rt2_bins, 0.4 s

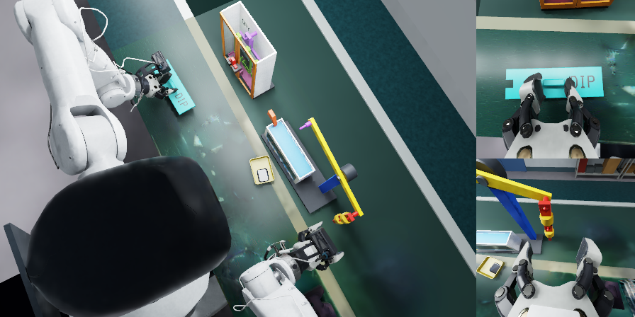R 423 -177 212, 94 8 -34, 8 -100 0, 90. L 218 520 63, 74 5 -67, 6 -100 0, 41. Camera 187 -75 1213, 10 21 -97, 90 -45 0

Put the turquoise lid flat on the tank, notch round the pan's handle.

0 128 128 128 128 128 128 65 144 87 139 128 128 128 187
